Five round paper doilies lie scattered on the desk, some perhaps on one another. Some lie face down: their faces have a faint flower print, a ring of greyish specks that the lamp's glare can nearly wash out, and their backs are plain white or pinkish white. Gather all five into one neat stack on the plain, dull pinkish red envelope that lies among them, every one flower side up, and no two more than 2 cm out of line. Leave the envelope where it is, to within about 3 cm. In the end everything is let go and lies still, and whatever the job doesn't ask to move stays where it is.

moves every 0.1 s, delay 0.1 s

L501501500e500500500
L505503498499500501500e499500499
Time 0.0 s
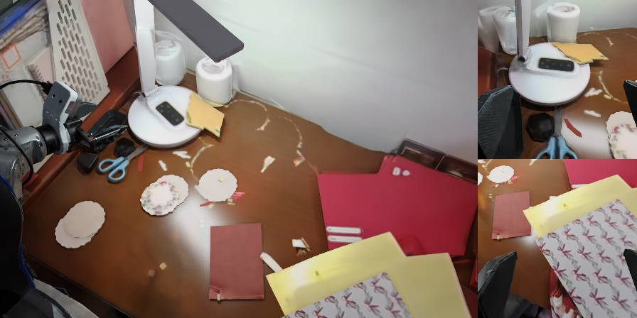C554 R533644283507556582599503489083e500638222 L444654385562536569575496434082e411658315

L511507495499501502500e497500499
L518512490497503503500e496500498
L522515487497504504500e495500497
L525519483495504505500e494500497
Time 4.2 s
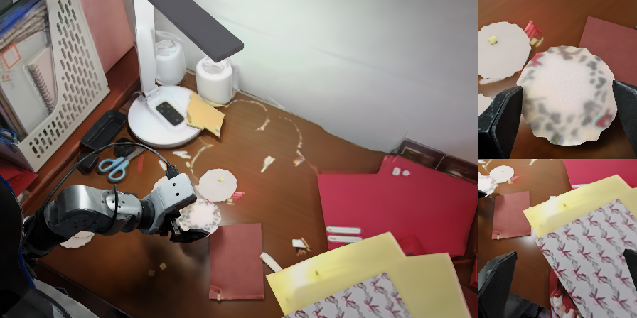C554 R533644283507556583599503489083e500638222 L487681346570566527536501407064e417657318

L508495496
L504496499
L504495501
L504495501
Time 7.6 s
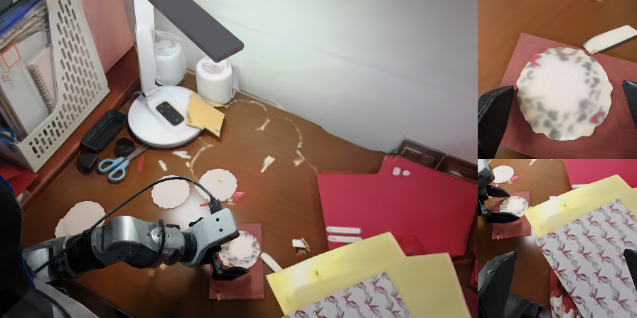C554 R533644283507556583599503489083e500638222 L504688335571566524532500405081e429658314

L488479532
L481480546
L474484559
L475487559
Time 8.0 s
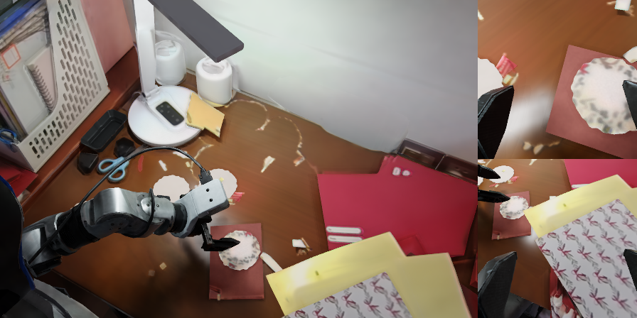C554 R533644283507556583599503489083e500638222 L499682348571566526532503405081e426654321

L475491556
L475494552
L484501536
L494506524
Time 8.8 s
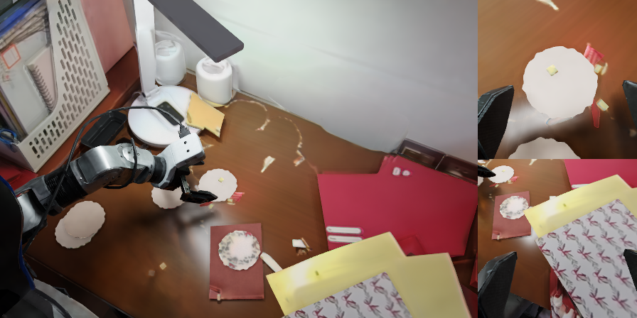C554 R533644283507556583599503489083e500638222 L490683368572566523532499405081e421647330

L500496505
L500495505
L500496504
L500497503
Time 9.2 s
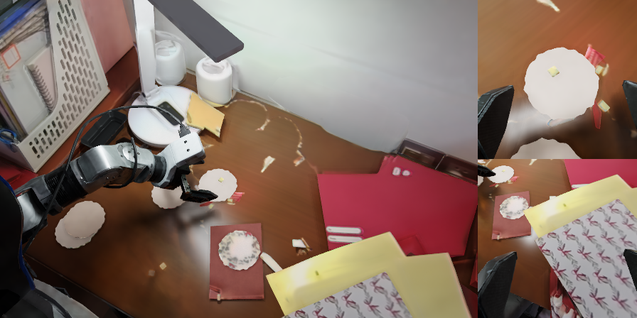C554 R533644283507556583599503489083e500638222 L490682369572566524532500405081e421647330

L499498503
L499499502
hold
hold
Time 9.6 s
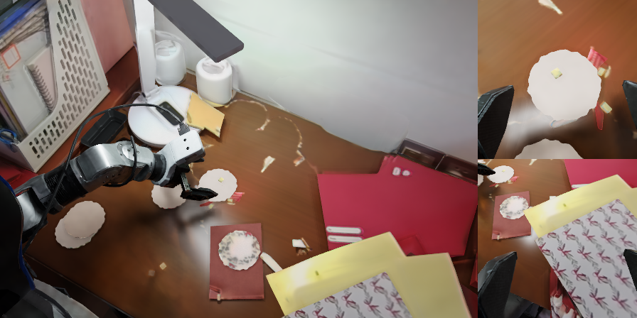C554 R533644283507556583599503489083e500638222 L490682370572565524532500405081e421646330

hold
L501505501
L503511501
L505518502499501501500
L507522501
L505523501
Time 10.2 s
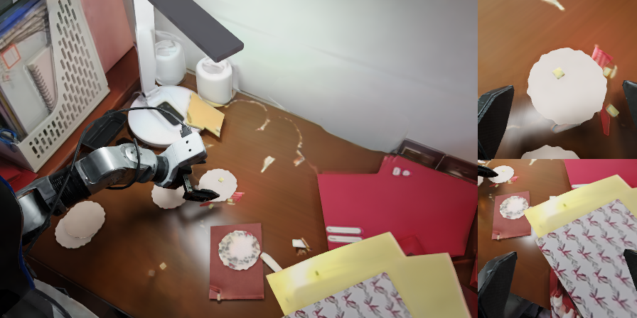C554 R533644283507556583599503489083e500638222 L491685371572565524532499405081e423647330

L503523500
L502517499
L502512498
L500509497
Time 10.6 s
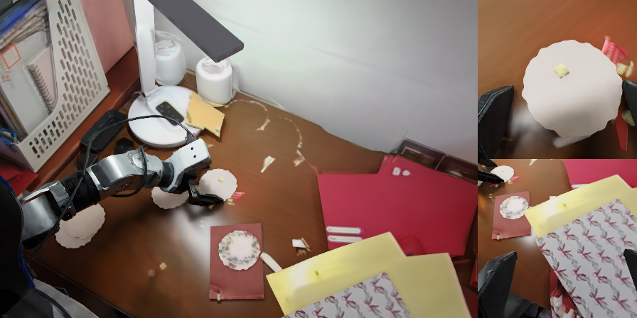C554 R533644283507556583599503489083e500638222 L492691372572565524532500405081e426647329

L498508496
R502501505500499506500 L497509495499500503472
R504502511500498512500 L497509495499500503472
R505507527499496524500 L497509495498500503484
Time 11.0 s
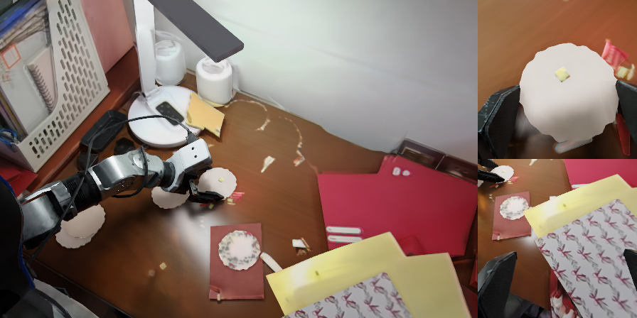C554 R533644284505556583599506490083e502638224 L493691372573564524531500405068e426647329

R505513540498496533500e544488531 L497508495498500503489
R502519553497495539500e545490544 L495498494498500500489
R497524559496495541500 L494487493498499497489
R489525563496495539500 L492478491497498482490
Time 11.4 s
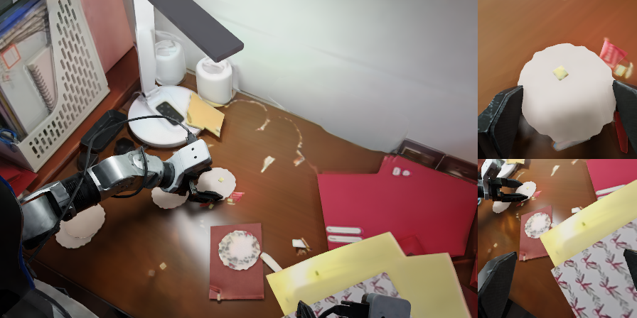C554 R535647300480553582591540496083e516635236 L492690371572565524531500405065e425648328

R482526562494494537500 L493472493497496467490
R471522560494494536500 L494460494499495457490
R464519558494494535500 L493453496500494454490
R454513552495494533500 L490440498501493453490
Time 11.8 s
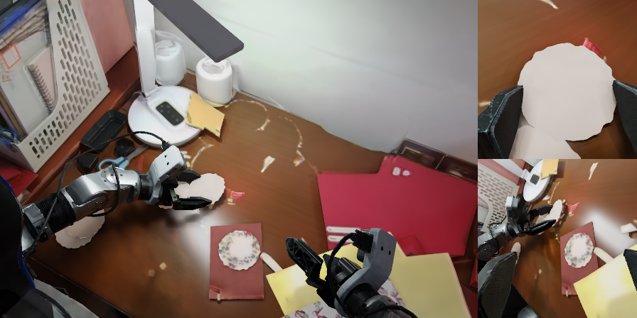C554 R528653323453540579565576500083e522637258 L487687366587542525534484407065e415655321

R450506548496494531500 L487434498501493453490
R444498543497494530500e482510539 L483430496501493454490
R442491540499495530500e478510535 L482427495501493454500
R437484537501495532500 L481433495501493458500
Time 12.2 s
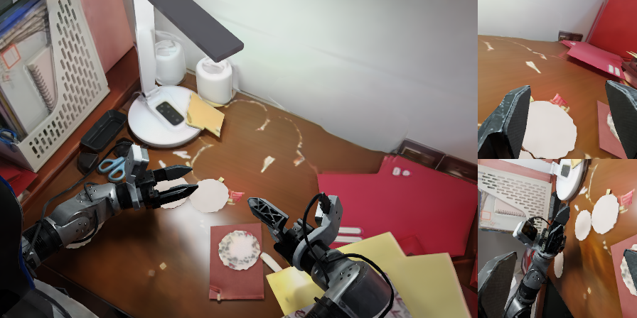C554 R510658340436524574532595497083e517641275 L484670363595495532528465411054e412660311

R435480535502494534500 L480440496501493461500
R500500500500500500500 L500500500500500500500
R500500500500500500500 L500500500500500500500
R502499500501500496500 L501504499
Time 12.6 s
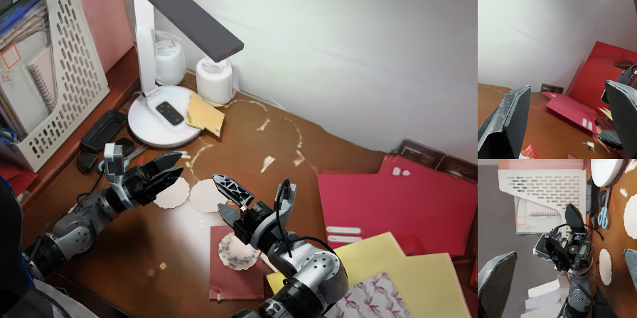C554 R498658346432509573508600495083e509645282 L481658362588470536522457412054e414662306

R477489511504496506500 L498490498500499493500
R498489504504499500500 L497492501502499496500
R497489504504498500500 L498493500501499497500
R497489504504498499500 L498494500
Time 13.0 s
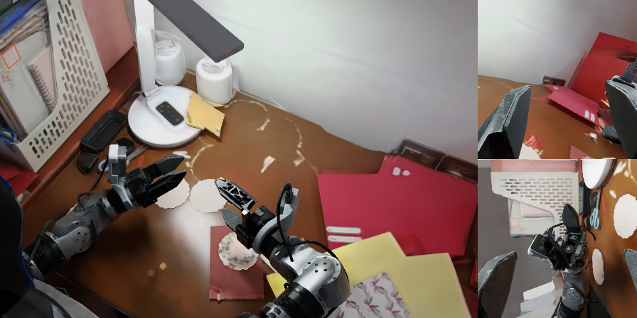C554 R496659347431509572506600494083e510646282 L481659361589471536521457412054e413662306

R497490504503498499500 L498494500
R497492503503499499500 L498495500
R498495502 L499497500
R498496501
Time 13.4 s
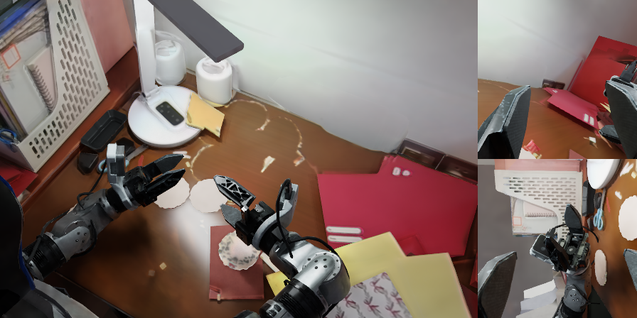C554 R495657347431507572506600496083e510645282 L481657362588469537521457412054e413662306

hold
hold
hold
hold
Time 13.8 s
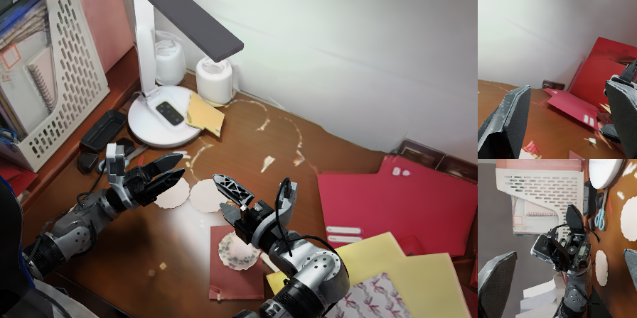C554 R495657348431507572507600497083e509645282 L481657362588469537521457412054e413662306

hold
L501505501501501506528
L502510501502502512528
L504519501503504525516
L507524500504505534500
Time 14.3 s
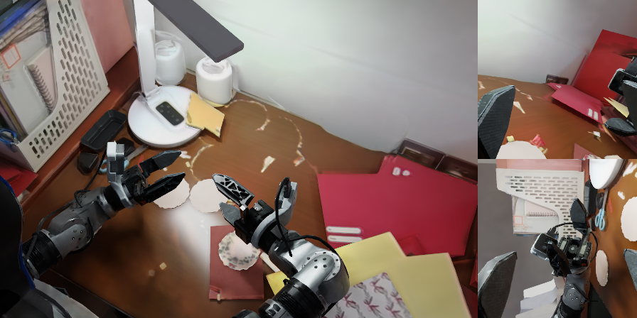C554 R495656348431507572507600497083e509645282 L480659362590476536524459412079e411661308

L507527500504505540500
L508528500504505540500
L506529501504505541500
L505530502504505541500
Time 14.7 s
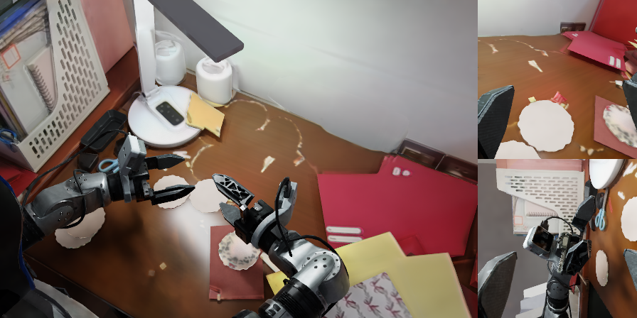C554 R495656348431507572507600497083e509645282 L482668362594517529533477408080e405656315

L503527504504503539500
L501527504503502537500
L500522505502501527500
L499518506501500518500
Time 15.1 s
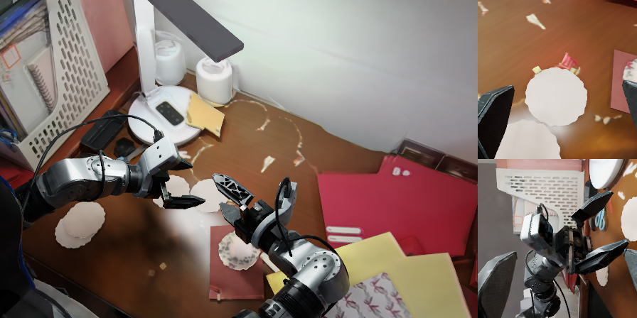C554 R495656348431507572507600497083e509645282 L485676362580554524532495405080e409650325

L498512507500498509500
L498504508501498504500
L498499508502498501500
L499496508
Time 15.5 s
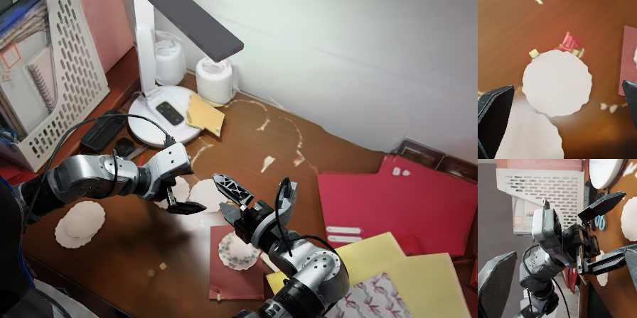C554 R495656348431507572507600497083e509645282 L485680361574564523531498405080e412648328

L499495509
L499495508
L499496508
L500497505
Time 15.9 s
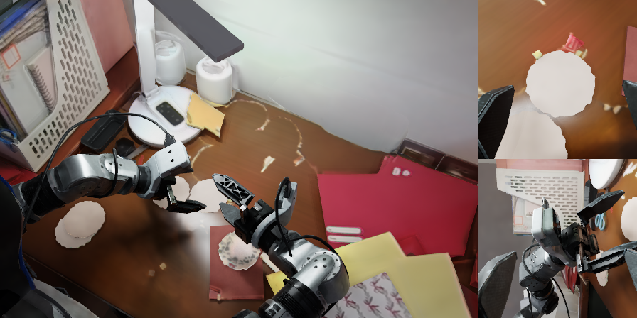C554 R495656348431507572507600497083e509645282 L485680362573564524532499405080e413648328

L500499503
hold
hold
hold
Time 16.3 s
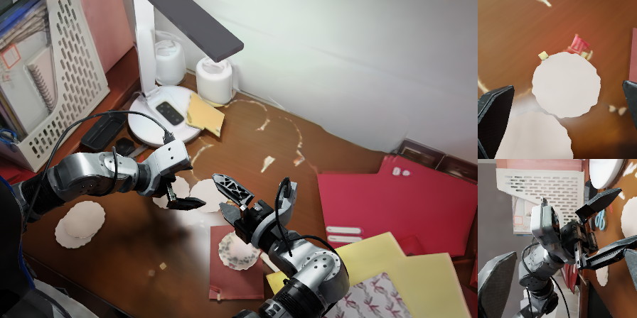C554 R495656348431507572507600497083e509645282 L484680363573563525533500405080e413648328

hold
L503505500499500501500
L504512501
L507521501499501502500
L508526501499501503500
L507527501499501503500
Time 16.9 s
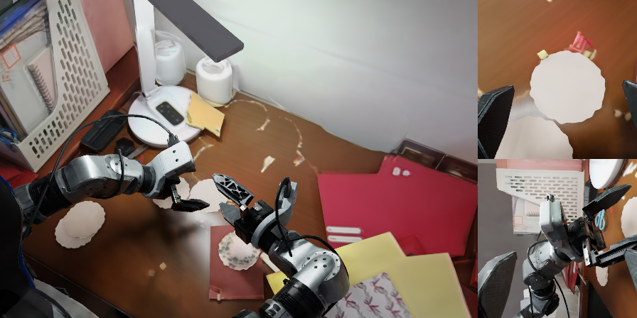C554 R495656348431507572507600497083e509645282 L486684364572564525533499406080e415649328

L504527501
L502520500
L501514499
L499509499
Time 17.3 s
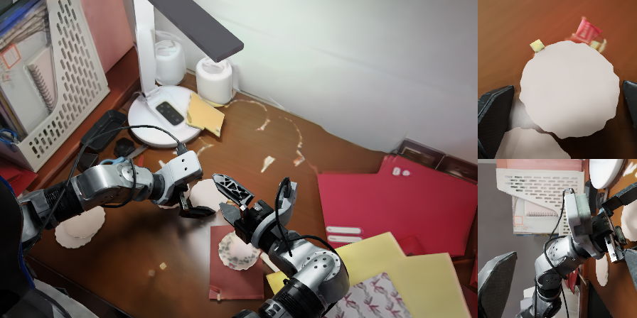C554 R495656348431507572507600497083e509645282 L488691365572565525533500406080e419650327

L498508497
L497508496499501503500
L497508496499501503500
L497508496499501503500
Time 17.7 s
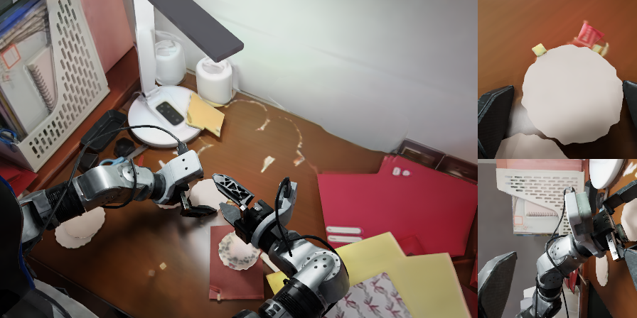C554 R495656348431507572507600497083e509645282 L489691366573564525532500405080e419650327

L496508496498501503500
L496508496498500503500
L496508496498500503500
L497507496
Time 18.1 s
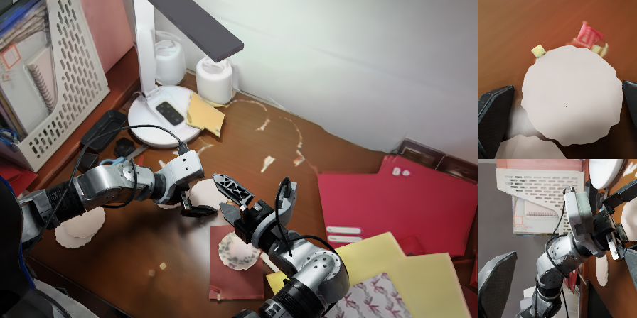C554 R495656348431507572507600497083e509645282 L489690366573564525532501405080e419650327

L497507496
L497506496
L497506496
L497507496
L497506496
L497506496
L497506496
L497506497
L497506497
L497506497498500501473
L497506497498500501473
L496506499499499502484
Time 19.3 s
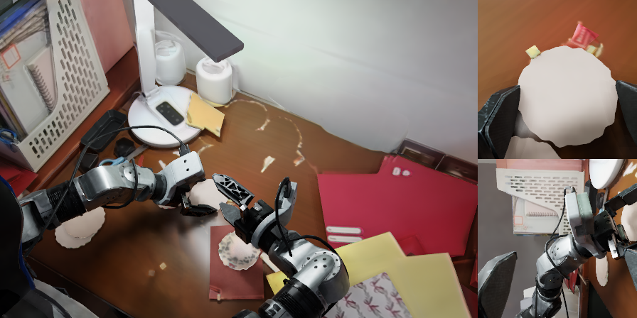C554 R495656348431507572507600497083e509645282 L490691365573564524531500405067e419650327

L495506499499499502489
Re506497496 L493494500499499501489
Re507497495 L490482501499499499489
L483460505498497485490
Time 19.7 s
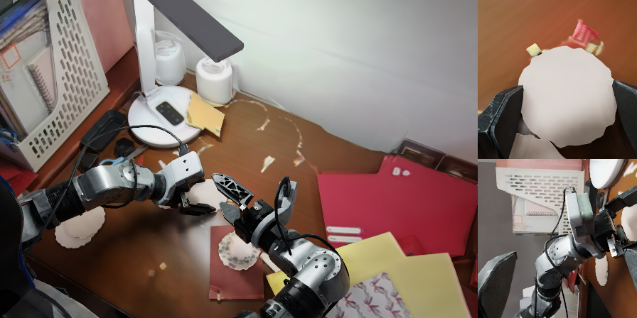C554 R495656348430507571507600497083e510645282 L488690364572566523531500405065e417650327

R499503499 L481439510498496470490
R499499508499499506500 L486423511500495456490
R497496516499498512500 L491418511502495451490
R483494516499497519500 L494426506503494450490
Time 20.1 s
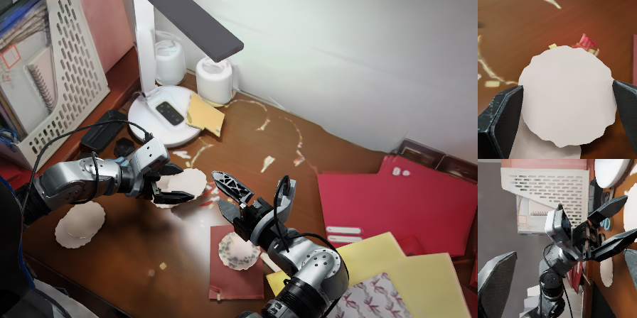C554 R494654349429502571502600499083e511644283 L479679365585547525535485408065e407652322

R472495510498496524500 L495432503503493450490
R472493506500497521500 L499442496503493450490
R480492506500499515500 L498450495503492452490
R492494505501501507500 L496457494503492456490
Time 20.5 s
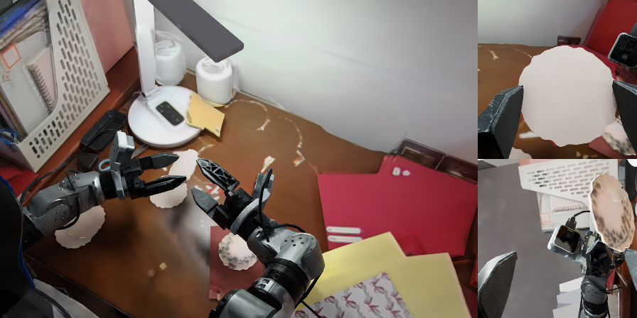C554 R485653353427486567478597496083e508641289 L480663363595497531528464411065e406658311

R499497503 L493461494502492460490
R502499501 L491468497502493471490
R502499501 L490474499503495479490
Re505497499 L492482501503497489490
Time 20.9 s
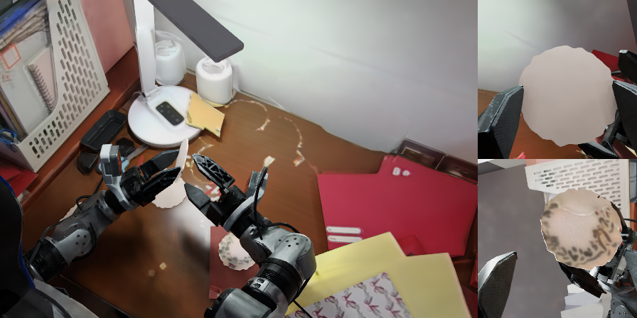C554 R483652354428483568474596497083e507642289 L479653361583460538518454413065e415663304

Re505496499 L495487501503498493490
L497489501503498496490
R500502500 L497490500503498497490
L498490500503499497490
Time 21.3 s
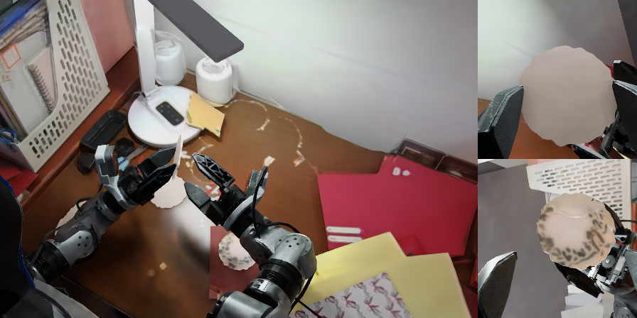C554 R483651354429482568474596497083e507642289 L478651361581456539517453413065e416663303

L498490500503499497490
L498492500502499497490
L499494499
L500496499
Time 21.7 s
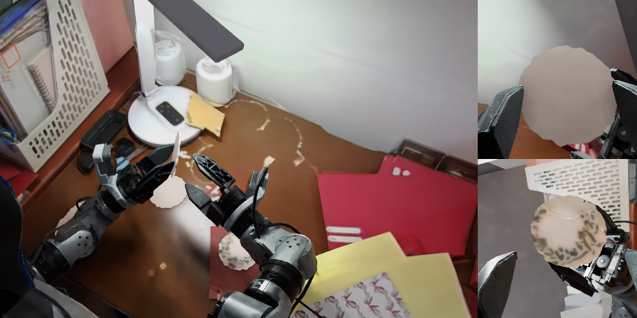C554 R483652354429483568474597497083e508642289 L478650361579454540517454413065e416663303

L501498499
hold
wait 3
R494498506
R489497513
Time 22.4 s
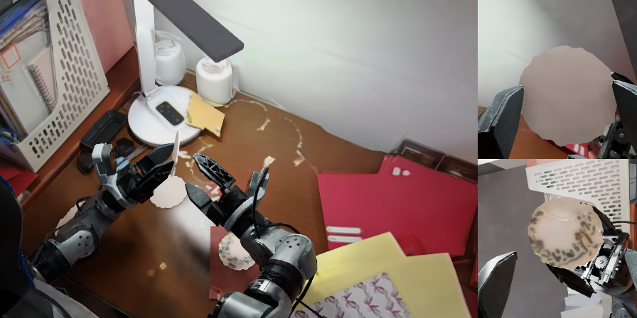C554 R483652354429483568474596497083e507642289 L478649361579453540517455412065e416663303

R484495519
R481495521
R484499516
R489501511e494487514
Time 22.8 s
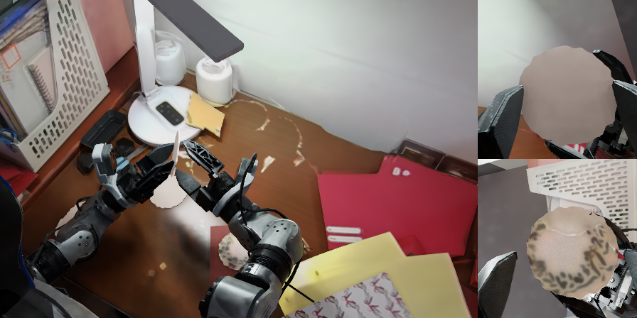C554 R478649360429482568473596498083e505639293 L478649361579453539517455412065e416663303

R493502505
R495500502
R497498501501499500472
R497498500501499499472e499495504
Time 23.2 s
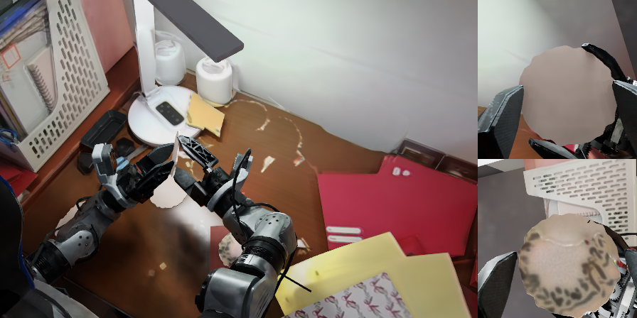C554 R477650362429483569473596497077e504637295 L478649361579453539517455412065e416663303

R497500500501499499483
R498499500501499499490e499497503
R498501500500499499490 L500501501500500501517
R498501500500499500490 L500501500499500501517
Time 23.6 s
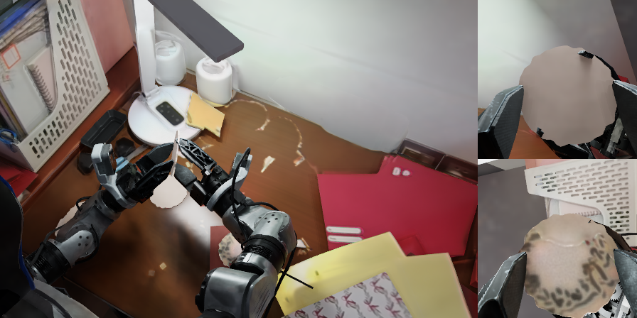C554 R476649362429482568474596498065e504637296 L478649361578452539517455412067e416663303

L500501500500501501513
hold
hold
hold
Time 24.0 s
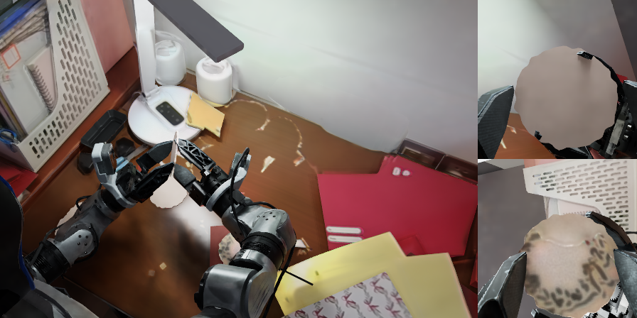C554 R476650362429482568474596498065e504636297 L478649361579453539516455412081e415663303

hold
R511505497499501497490 L492508502500500503500
R521512494498501494490 L484516503499500505500
R533522491495504481490 L483531508499499518500
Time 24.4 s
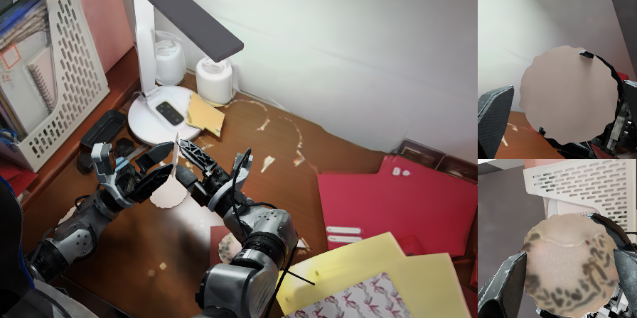C554 R478650362429484568475597498065e505636296 L477650361580454538517456412081e414663304

R541531490492506469490 L487542513498499530500
R542531489491508461490 L491546515498499539500
R537522490493508460490 L494545512498500541500
R530515488494508460490 L494540507498500541500
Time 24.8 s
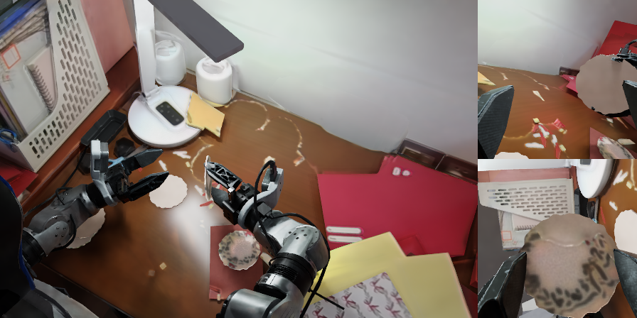C554 R492663357434518573512598487065e511640288 L472664365591486539532462413081e405660307

R528516483493509459490e491526474 L491536504498499541500
R519513477493510459490e482530475 L490526500499499541500
R516511472493510458490 L489521498499499541500
R510509465492510457490 L490516497499499539500
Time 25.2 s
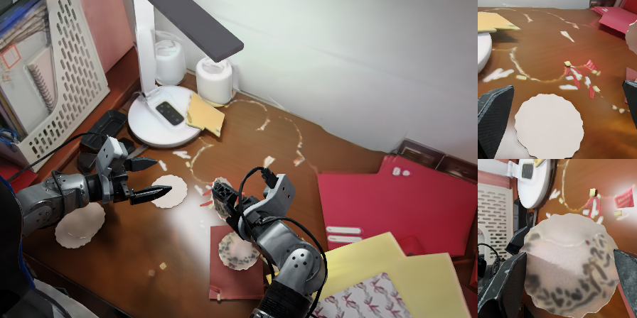C554 R499671350458553573555579474065e508649278 L468676366586532539546480414081e398654313

R500506462492509458490 L491514497499499536500
R493505459492508458490 L493512498498499526500
R491503459492508458490 L494513499498499518500
R495505462492508459490 L495508502499498508500
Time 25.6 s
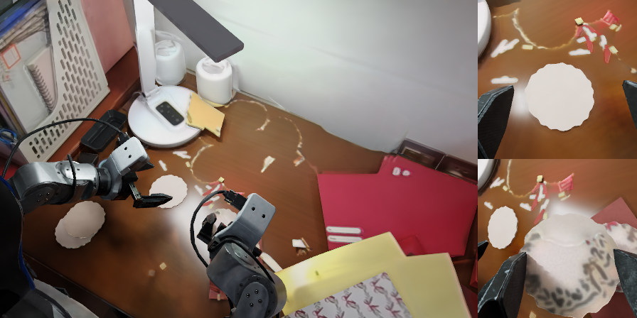C554 R499674337498572569582541460065e498657268 L467680365569563537549498413081e399650321

R497506465492508462490 L497502503500498503500
R501508471494506474490 L497499505
R503508476497503485490 L498498505
R503505486499501493490 L499497505
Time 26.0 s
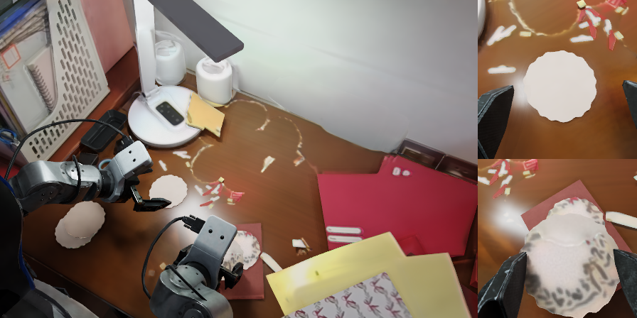C554 R499676326531572563588504452065e490660261 L466682364565567536549500413081e400649322

R500503493 L499496505
R499502497 L498496505
R499503497 L499497504
R499503496 L500498502
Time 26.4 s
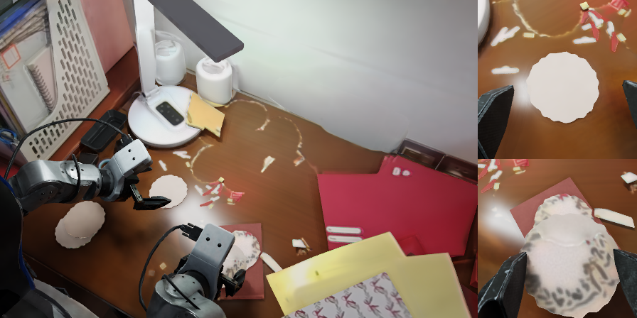C554 R499676324534570563588500452065e491660258 L466681365565566537550500413081e400649322

R499503496
R500502497
hold
hold
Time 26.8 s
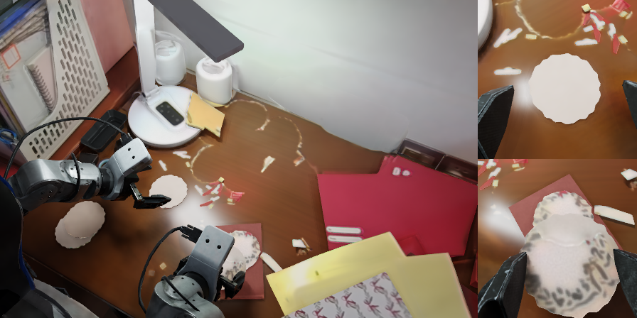C554 R499676323534570562588500452065e491660258 L465681365565566538550500414081e400649322

R504502507 L501506501
R508503515 L502511501
R513511524 L503519502
R516518527499502501490 L503523503
R515524523 L502526502
